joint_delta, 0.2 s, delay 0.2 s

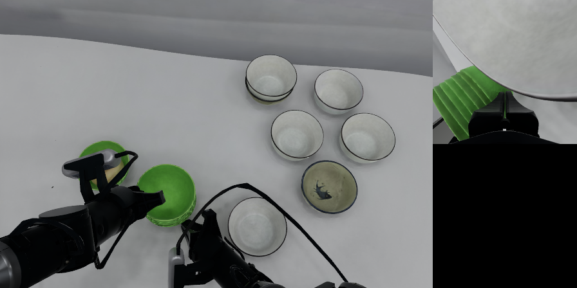R joints 49 134 -48 5 -47 -60, 289 61 46, 55 61 -57, -71 -2 -70, 0. L joints -32 98 -39 50 14 -100, 314 153 132, 48 -8 -87, -30 92 -25, 13. Camera 163 -7 751, 40 4 -91, 11 -99 0

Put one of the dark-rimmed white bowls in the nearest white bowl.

R485414556501543505500 L478413531352541645501
